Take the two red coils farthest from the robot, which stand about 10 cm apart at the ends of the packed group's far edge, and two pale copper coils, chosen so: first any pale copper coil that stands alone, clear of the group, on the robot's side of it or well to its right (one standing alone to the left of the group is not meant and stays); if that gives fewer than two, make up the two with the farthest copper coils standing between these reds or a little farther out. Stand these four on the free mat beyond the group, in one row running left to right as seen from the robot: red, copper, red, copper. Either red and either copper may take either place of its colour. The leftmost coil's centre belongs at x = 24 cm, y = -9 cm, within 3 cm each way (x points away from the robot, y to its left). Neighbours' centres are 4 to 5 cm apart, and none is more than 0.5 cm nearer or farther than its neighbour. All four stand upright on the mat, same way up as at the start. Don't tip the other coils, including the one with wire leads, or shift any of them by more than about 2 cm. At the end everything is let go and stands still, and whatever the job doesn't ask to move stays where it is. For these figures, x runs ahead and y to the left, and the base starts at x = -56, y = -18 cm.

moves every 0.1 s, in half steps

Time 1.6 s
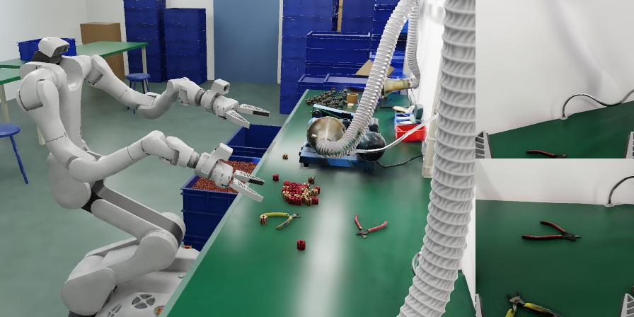C521 R520671628591542493491502400119e364653654 L517618664580519443441509420119e404621782 E500530

L454508465513512505500e530416537
L461528490513508509500e522414538
L470546517513502513500e517416540
L479556547516496516500e509418541
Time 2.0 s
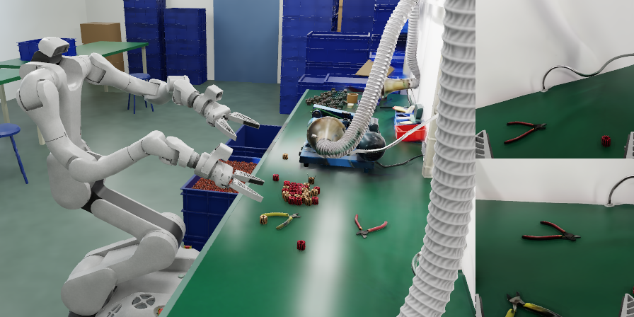C521 R520671628591542493491502400119e364653654 L507630662574533442436510424119e408606789 E500530

L486566570516492520500e503418542
L490572592515486523500e497422543
L494572613513480523500e490428541
L496570629513476525500e485432542
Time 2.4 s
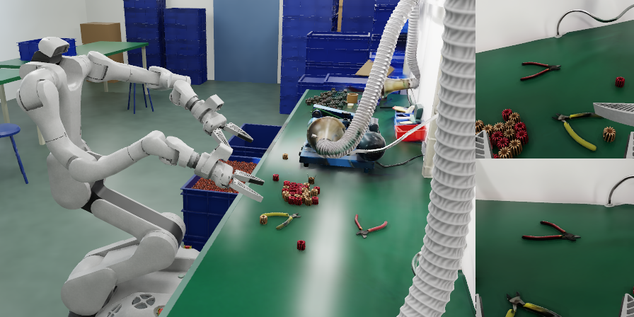C521 R520671628591542493491502400119e364653654 L502650680571553453442507419119e408592797 E500530

L495566639513472525500e480436540
L490560644511470525500e478442539
L482552645509468525500e474448537
L477546641507468525500e472454535
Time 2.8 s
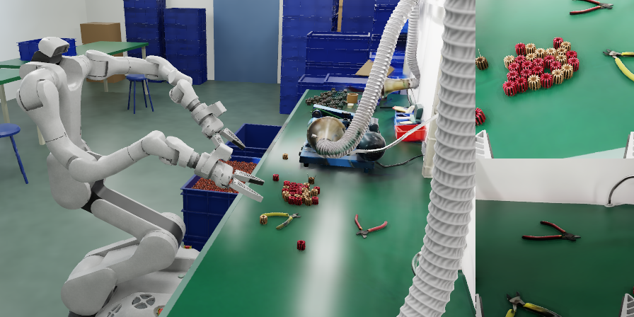C521 R520671628591542493491502400119e364653654 L497666709565571473459503409119e403581804 E500530

L472540630507470523500e471462533
L467536622504470522500e471466529
L464532609502472520500e473472527
L466522592502474516500e474476523
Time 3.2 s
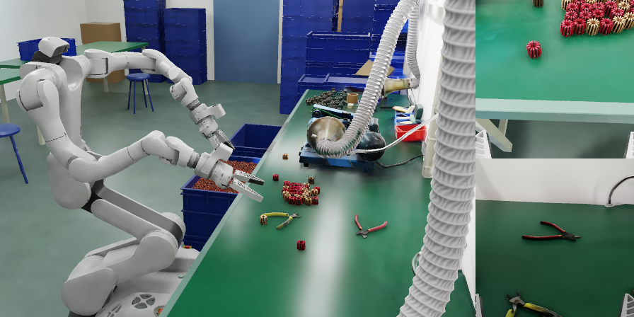C521 R520671628591542493491502400119e364653654 L489676733556582488478501402119e398575810 E500530

L468518576502478514500e478482519
L472512557501484512500e481486514
L480506540501488508500e487490511
L487502524500492504500e491494507
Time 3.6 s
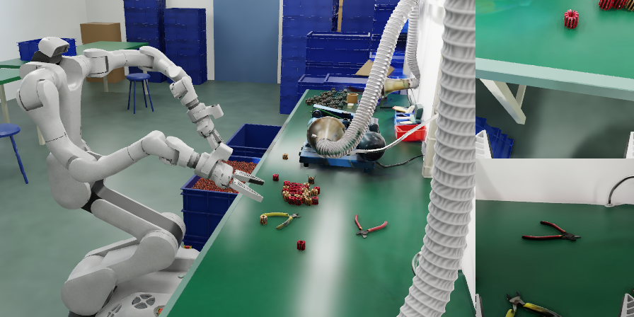C521 R520671628591542493491502400119e364653654 L483679743551586494488501401119e395573812 E500530

L495500509e496496502
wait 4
B504497500
B508495500
B513492500
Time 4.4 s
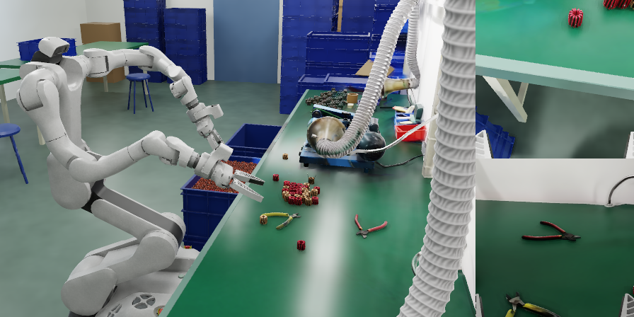C521 R520671628591542493491502400119e364653654 L483679744551586495490500401119e395572813 E500530

B516490500
B518488501
B519488500
B519487500
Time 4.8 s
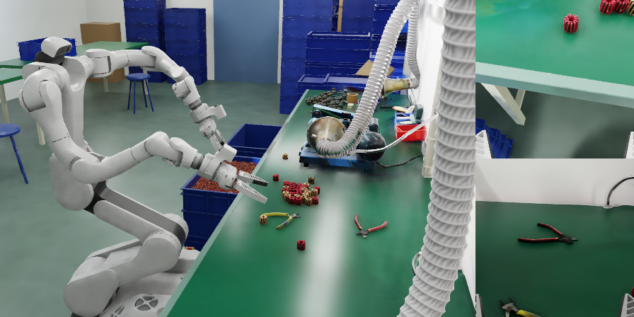C521 R523671625591542493491502400119e368653651 L487679741551586495490500401119e399572810 E500530

B519487500
B519487500
B518487500
B518487500
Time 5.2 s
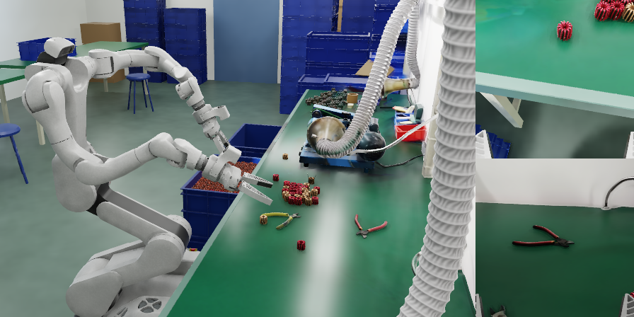C521 R527671622591542493491502400119e372653647 L491679738551586495490500401119e403572806 E500530

B518488500
B518488500
B519488500
B519487500
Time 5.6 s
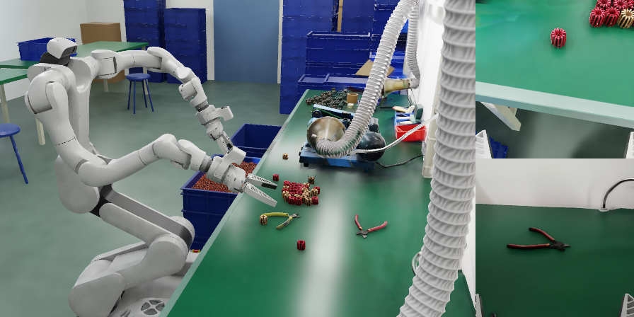C521 R530671619591542493491502400119e375653644 L494679735551586495490500401119e406572804 E500530

B519487500
B519487500
B519487501
B518487500
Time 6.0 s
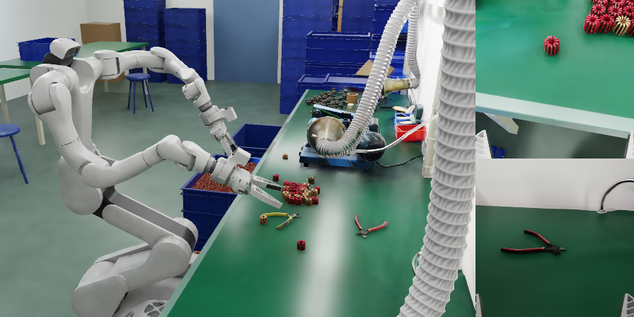C521 R535671615591542493491502400119e379653641 L498679731551586495490500401119e410572800 E500530

B518488500
B518488500
B518488500
B519488500
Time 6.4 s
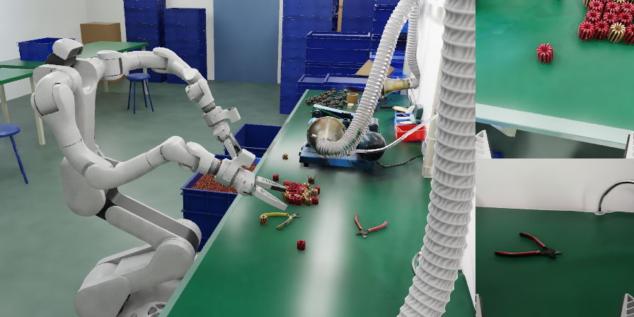C521 R538671612591542493491502400119e383653638 L502679728551586495490500401119e414572797 E500530

B519487500
B519487500
B519487500
B519487500
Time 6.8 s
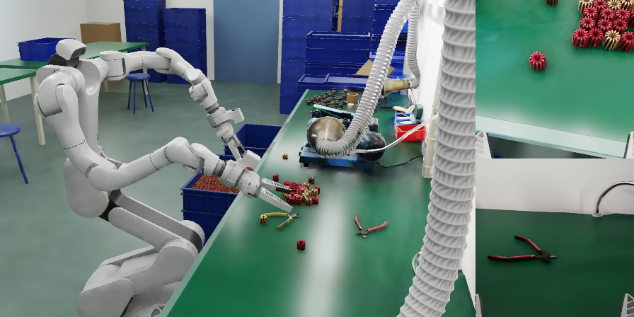C521 R542671609591542493491502400119e387653634 L506679725551586495490500401119e418572793 E500530

B518487500
B518487500
B518488500
B519488500
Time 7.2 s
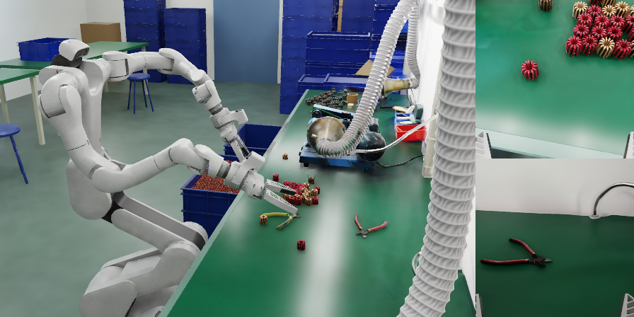C521 R546671606591542493491502400119e390653631 L509679722551586495490500401119e421572790 E500530

B519488500
B519488500
B519487500
B518487500
